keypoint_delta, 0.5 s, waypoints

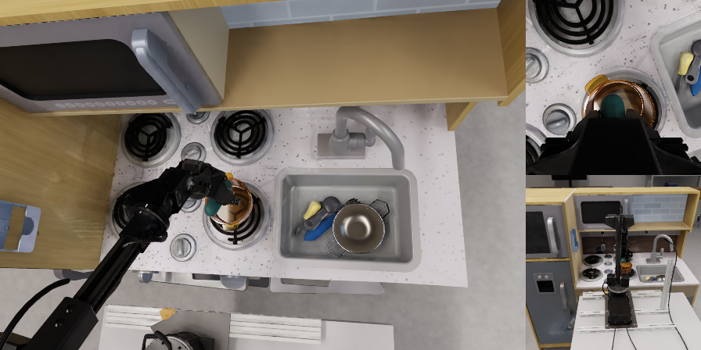R -189 607 141, 6 99 13, 89 0 -45, 24. Camera 767, -18 95 26, 98 18 0

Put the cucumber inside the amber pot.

R505513496523500492479500513
